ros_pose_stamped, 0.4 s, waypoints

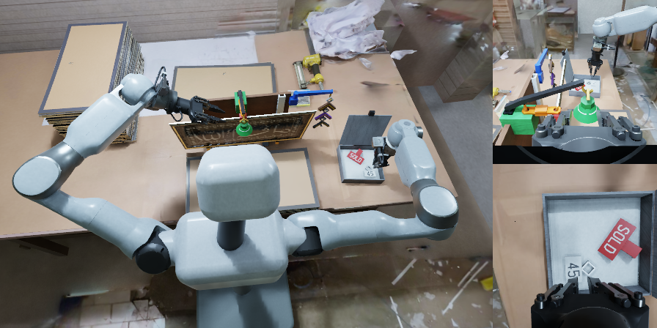R 353 -655 74, 8 -8 -99, 99 -14 9, 17. L 428 1 425, 0 -86 -50, -100 0 0, 41. Camera -193 -37 1215, 47 -3 -88, -9 -100 -1
right_pose: {position: {x: 0.3531, y: -0.6551, z: 0.0742}, orientation: {x: 0.755, y: 0.654, z: 0.005, w: 0.057}}
right_gripper: {position: 0.0171}
left_pose: {position: {x: 0.4280, y: 0.0006, z: 0.4252}, orientation: {x: 0.613, y: -0.613, z: 0.353, w: 0.353}}
left_gripper: {position: 0.0406}

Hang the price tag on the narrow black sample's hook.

right_pose: {position: {x: 0.3428, y: -0.6694, z: 0.0520}, orientation: {x: 0.745, y: 0.664, z: -0.041, w: 0.042}}
right_gripper: {position: 0.0174}
left_pose: {position: {x: 0.4279, y: 0.0004, z: 0.4252}, orientation: {x: 0.613, y: -0.612, z: 0.353, w: 0.353}}
left_gripper: {position: 0.0408}
